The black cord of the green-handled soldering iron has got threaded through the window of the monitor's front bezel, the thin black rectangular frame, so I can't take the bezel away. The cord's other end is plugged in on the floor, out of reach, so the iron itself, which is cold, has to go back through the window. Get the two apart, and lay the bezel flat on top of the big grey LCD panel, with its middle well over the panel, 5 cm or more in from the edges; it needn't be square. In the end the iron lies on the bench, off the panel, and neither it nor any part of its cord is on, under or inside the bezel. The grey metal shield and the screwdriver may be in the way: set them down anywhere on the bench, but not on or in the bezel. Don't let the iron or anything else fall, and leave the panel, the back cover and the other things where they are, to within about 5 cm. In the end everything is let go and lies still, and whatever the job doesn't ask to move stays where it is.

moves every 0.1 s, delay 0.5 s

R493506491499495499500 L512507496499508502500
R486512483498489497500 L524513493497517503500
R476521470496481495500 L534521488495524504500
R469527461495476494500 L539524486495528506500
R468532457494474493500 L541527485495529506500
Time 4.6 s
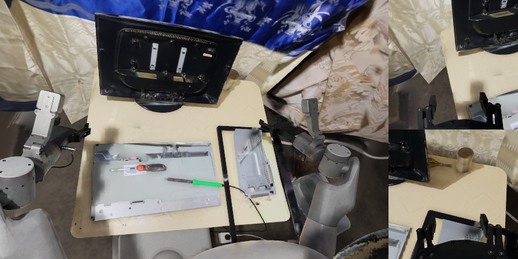C561 R617660349471558576593499536071e625652225 L453664325509561579599499489070e476653206

R467532456493474493500 L541526485494529506500
R467532455493474493500 L541525486494529506500e465481512
R466532455494473493500 L540524487495529506500e465479518
R466532455494473493500e533478503 L539525485495529506500
R466532455494473493500e534477511 L541524486495530506500
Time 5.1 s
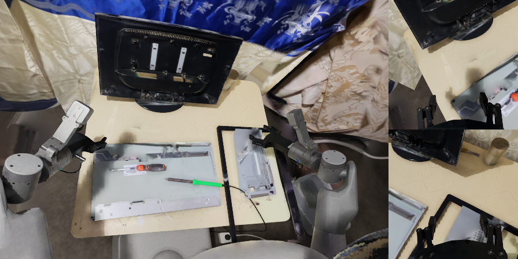C561 R608667338457563565581495558071e633649218 L467671321530565570591503458070e468650203

R469532455494473492500 L540524487496530506500e486487538
R469529458494474493500 L540523488496530506500e489486542
R476521470496481495500 L531520490496524506500
R483514480497487497500e514489520 L525514493497519504500
R492507490499493498500e513489514 L514506497499510502500
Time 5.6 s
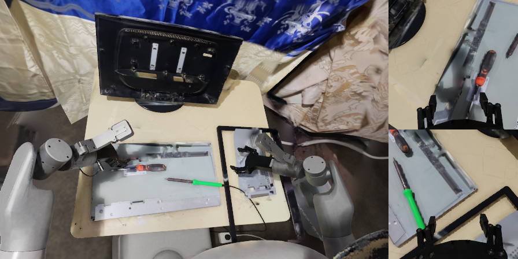C561 R589684313441575530540495592071e648640216 L491685313554576536551504414070e453642211

R500503498500497498500 L505501501e496494508
Le494494503
hold
hold
hold
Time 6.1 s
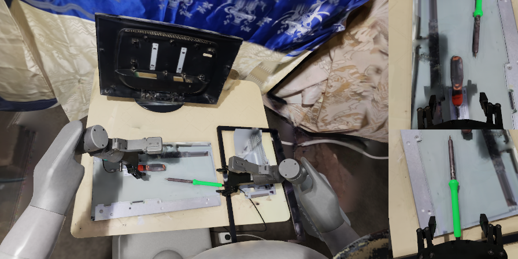C561 R577695296442582504507500600071e655635224 L508695307557582506511500401070e450638227

R495509500500500500489 L507508500500501500493
R489517501500500500489 L514517500500501500493
R484522501500500501479 L518523499500502500486
R483522502500500501485e493507509 L519524499500502500490e502498511
R486519501500500500483e495504510 L516521499499501500489e498495511
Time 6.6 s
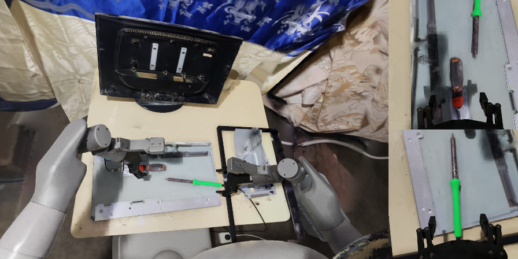C561 R577696296443582503505500600071e656633226 L508695308557582506510500401070e449637228

R490514501500500500490 L508517499499501501493
R491510501500500500490 L507512500500500500493
R492509501500500500494 L507510500
R495505501500500500462 L504506499500500500460e498497504
R498501501500500500464 L502503499500500500460e496496503
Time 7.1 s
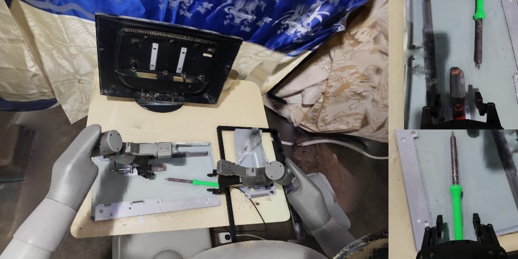C561 R571705296443582503506500600047e653637228 L516704308557582505508500400055e452639231

R500500501501500500478 L498501500500500500465
R500500501500500500487 L499501500500500500475
R499500500500500500487 L499501500500500500475
R500500500500500500487 L499501500500500500475
R500490500 L499491500
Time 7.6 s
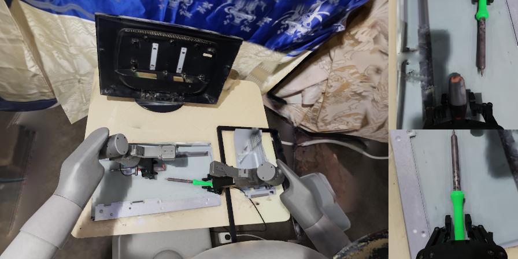C561 R568709296443582503505500600018e650639229 L519709308557582505508500400031e453638233

R500481500 L499482500
R500474501 L501473501
R500472500 L501470501
R500482501 L501481502e490489505
R500493501e506495503 L500493502e493492505
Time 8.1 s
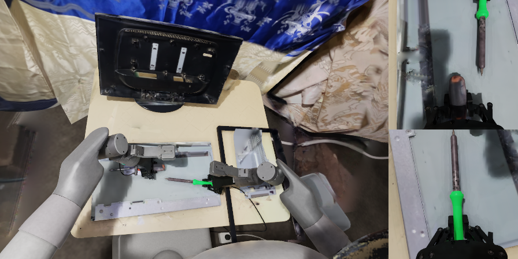C561 R568709297443582503505500600014e650639230 L519708308557582505508500400026e452637234

Re504496503
hold
hold
hold
R511500504500506500490 L498499494
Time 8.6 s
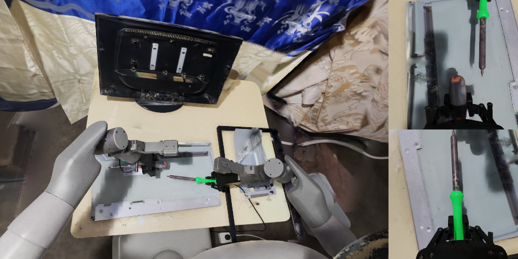C561 R568699297443582503505500600014e653637230 L519699308557582505509500400026e448634234

R522501506500513500490 L495499489
R527503506500518500490 L492501481
R524503505500519500490 L490501475e483489482
R520504506499523500490 L492503467e481486478
R518504507499527501490 L494505461
R516504506499527501490 L499506458
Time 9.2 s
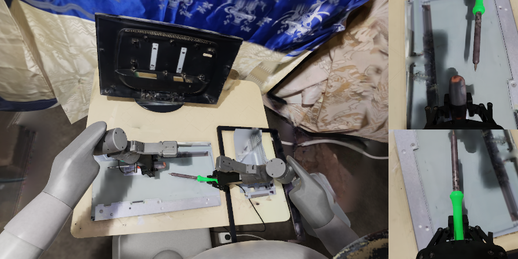C561 R571699298443582507511500599014e654636228 L518698307557582505508500400026e447633233

R517504506499527501490 L501505459
R517504508500528501490 L502505459
R517504509499528501490 L503505459
R517504509499527501490 L503505459
R517503511500527501490 L503505459
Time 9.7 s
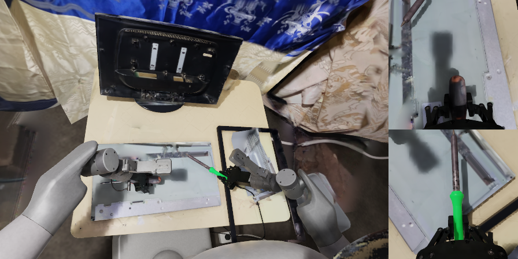C561 R582700304451582529550499586014e650637213 L515700292557582505509501400026e439628222

R517504509500528501490 L503505462
R516503510500528501490 L503504465
R515503510500527501490 L503503473499502500490
R515503511500526501490 L502503480e499496490
R508502506500515501490 L502501490e501500493
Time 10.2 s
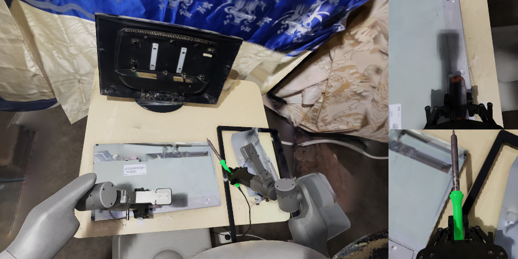C561 R591702309471582549586499552014e631644200 L516702273557582506509501400026e434622210

R500500502500504501490e497501501 L501500496
Re507500500
hold
hold
hold
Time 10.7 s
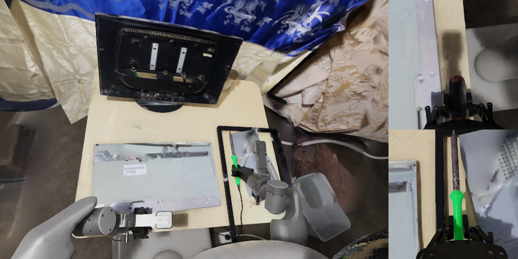C561 R600704315496582557600500508014e605648197 L517704260557582504507500400026e432617204

hold
hold
hold
hold
hold
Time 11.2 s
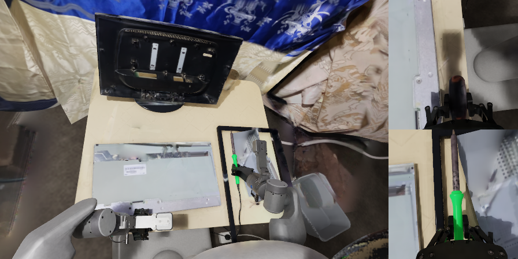C561 R600703315497582557600500506014e605649197 L518704259557582504507500400026e433617203

hold
R502508499500496500490 L500507501
R504516498500491500490 L500514502
R506518498500493500490 L500515501
R505514499500497499490e522498501 L500511500
R502511499e518499501 L500510500
R501510499 L500510500
R500507500500499500515 L501506500500499500514
R500503500500500500514 L501503500500499500512
R500500501500500500512 L500502498499500500509
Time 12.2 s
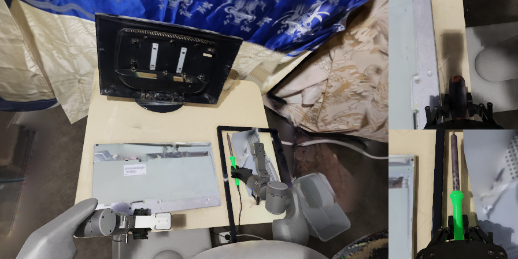C561 R601709315491582557599500514014e611648197 L518708260557582504507500400026e434619203

Re506500501 L500502498
Re506500501
hold
hold
hold
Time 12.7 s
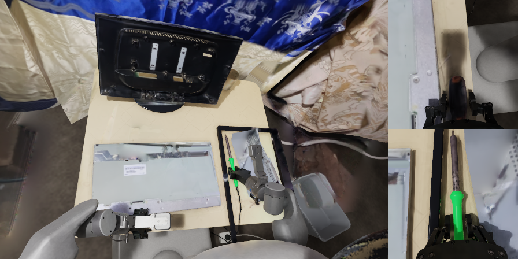C561 R601712314491582557599500516024e615648197 L518711260557582505508501400035e435621203

hold
hold
hold
hold
hold
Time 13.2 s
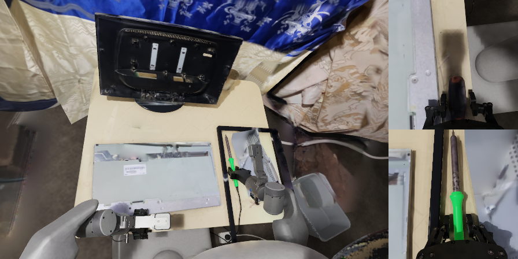C561 R601712314491582557599500516027e616648198 L518711260557582504508500400037e435621203

R500487500 L500492500
R500474500 L500485500
R515461499501502500507 L498473502
R529457496501503500507 L497466502
R548473494501503500514e528489491 L487463502501500500509
R560491492501502499510e536484489 L478464502501500500509
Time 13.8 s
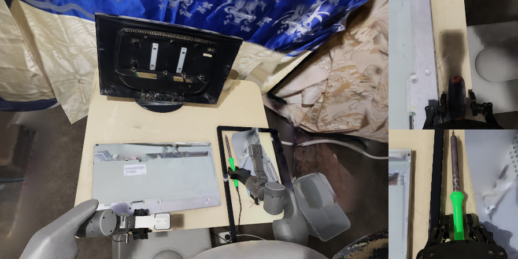C561 R601711314491582556599500516027e617648198 L518711260557582504508499400037e434620203

R569502488499502498515 L467472502501501501514
R568503487499502499510 L462477503501501501509
R569502488500503498515 L458480503500500501514
R568503488500503498510 L457482503500500501510
R565503488499502499514 L461484502501500501512
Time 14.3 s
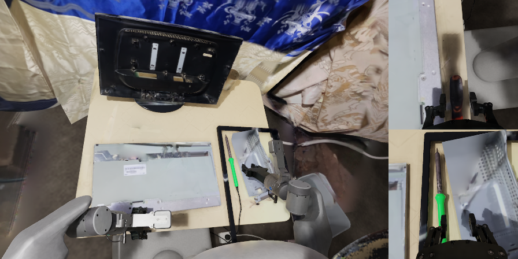C561 R614696313491582557599502513039e624645196 L514697260558582504508499400042e430610203

R564502489499502499509 L466486502501500501507
R549501492500502499509 L475490501500500501507
R535501493500501499505 L482493500
R517501496 L492496500
R507500498 L497499500
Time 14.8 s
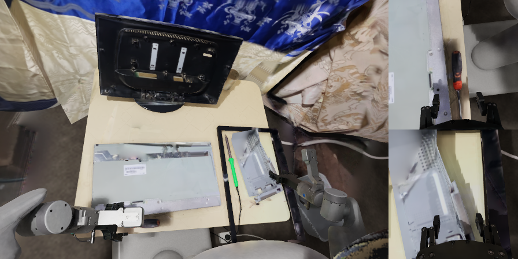C561 R646697309494582557600501510060e638636192 L496685260558581504507500400062e425587202

hold
hold
R500509504500500500494
R500519509500500500494
R499524513500500500490
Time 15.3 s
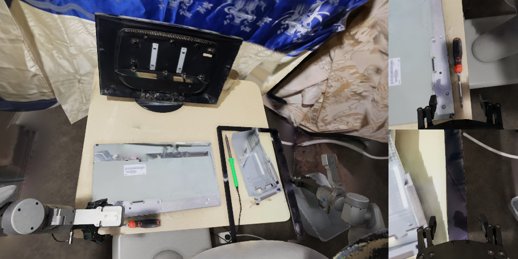C561 R665698307496582557600500508070e645632193 L486681260557582504507500400070e425575203

R498524515500500500493
R498519514500500500494
R499515512
R500511510
R500509508
R500504505500500500460
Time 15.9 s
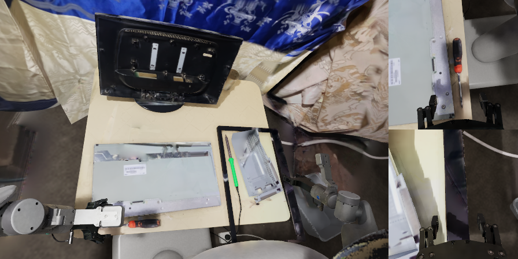C561 R665705310496582557600500508061e645634196 L487681260557582504507500400070e425575203

R500501502500500500460
R500500500500500500460
R500500500500500500462
R500500500500500500462
R500500500500500500462
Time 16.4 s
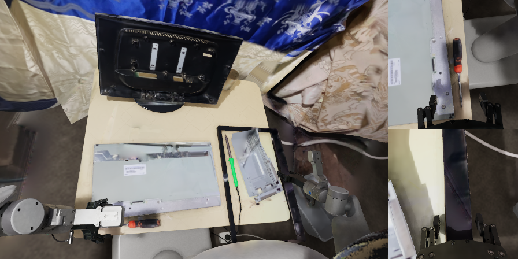C561 R664712315496582557600500508052e645637202 L487681260557582504507500400070e425575203

R499491505
R499482510
R499469516
R499462517
R499458513
R499458508
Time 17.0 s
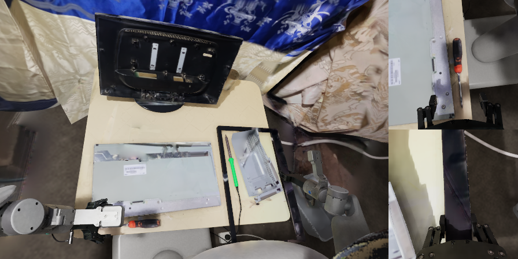C561 R664712315496582556600500507039e645637203 L487681260557582504507500400070e425575203

R500474504
R500491502
hold
hold
hold
